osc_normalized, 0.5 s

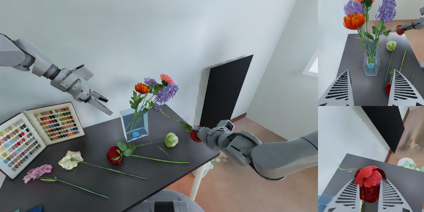R 396 -189 94, 78 9 -61, -39 -70 -60, 56. L 423 280 255, 29 -55 -78, -89 -46 -1, 118. Base. Camera -117 23 602, 84 0 -54, 0 -100 0

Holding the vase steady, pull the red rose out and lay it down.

[-0.076, 0.050, -0.215, 0.079, -0.009, -0.060, 0.13, -0.009, 0.007, -0.021, 0.003, 0.013, 0.003, -0.99, 0.000, 0.000, 0.000]
